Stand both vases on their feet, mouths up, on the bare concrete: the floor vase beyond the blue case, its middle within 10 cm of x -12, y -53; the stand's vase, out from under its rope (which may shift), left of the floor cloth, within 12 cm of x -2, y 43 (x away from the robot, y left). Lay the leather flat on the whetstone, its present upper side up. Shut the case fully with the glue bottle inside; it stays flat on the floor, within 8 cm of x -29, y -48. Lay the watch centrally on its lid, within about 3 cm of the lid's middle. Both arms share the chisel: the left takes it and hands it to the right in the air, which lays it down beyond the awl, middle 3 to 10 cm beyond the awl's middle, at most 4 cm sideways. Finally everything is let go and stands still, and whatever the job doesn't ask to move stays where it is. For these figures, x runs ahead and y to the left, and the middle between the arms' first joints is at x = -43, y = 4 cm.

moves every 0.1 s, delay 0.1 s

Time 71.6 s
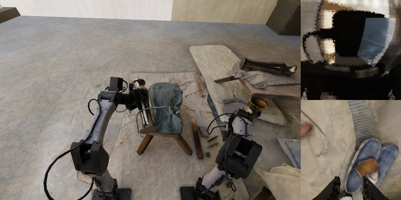C547 R618696342527596491594472481027 L489644386573555541559419504080

R508481501501488497500 L482430494531499494490
R508482501501489497500 L482430494531499494490
R507483503502490497500 L485430494531499494490
R505483507504493496500 L494429495530501493490
R506483503501488497500 L485430494532500494490
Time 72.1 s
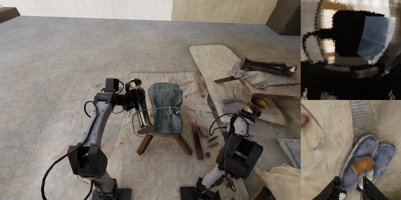C547 R620696341526596490595473488027 L485643386571554545559420504080

R507483501501488497500 L483431494532499495490
R510484496498482499500 L470432495536498497490
R508484498499485498500 L478430497535500497490
R506484502501488498500 L488429497534502497490
R507485500499484499500 L483429499537501498490
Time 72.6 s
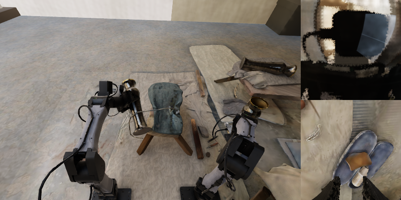C547 R621695337525596488597475499027 L477644384568553551560420504080

R510487494496480501500 L474432500542501501490
R509488495497482500500 L475432500541501501490
R509491492496479501500 L471432502543502503490
R511503490495477503500 L474433501546506505490
R514514484493475504500 L472437499549508508490
